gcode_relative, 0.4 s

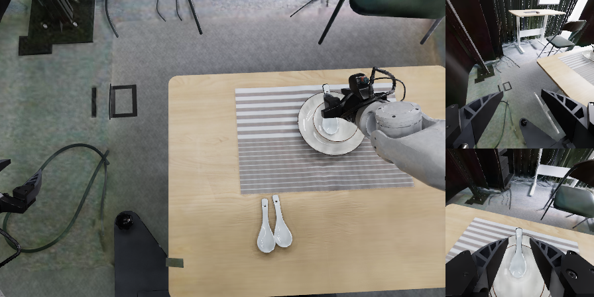R 522 -278 142, 67 18 -72, 26 -97 0, 40. L 350 416 229, 74 -30 -61, -37 -93 2, 80. Camera 109 16 1033, 32 -1 -95, -5 -100 0

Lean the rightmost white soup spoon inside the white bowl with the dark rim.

T1 G91 G1 X-11.5 Y-2.4 Z35.7 A0.1 B0.0 C0.0 S40.1
